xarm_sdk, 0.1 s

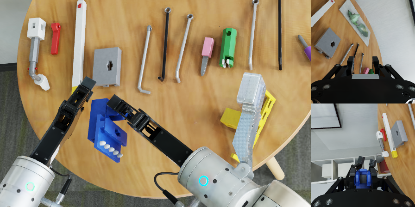R 474 33 141, 57 82 -12, -11 -7 -99, 24. L 505 107 123, 91 -23 -35, 19 -52 83, 28. Camera 309 -208 715, 28 31 -91, 10 -95 -29
right.set_servo_cartesian([473.8, 33.3, 140.6, -97.1, 2.8, -35.1])
right.set_gripper_position(293)
left.set_servo_cartesian([505.0, 106.9, 123.2, 113.0, -25.1, 65.5])
left.set_gripper_position(348)

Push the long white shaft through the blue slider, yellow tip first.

right.set_servo_cartesian([484.1, 43.3, 142.9, -95.1, 2.3, -26.1])
right.set_gripper_position(0)
left.set_servo_cartesian([531.8, 122.5, 110.7, 119.8, -33.4, 61.1])
left.set_gripper_position(343)
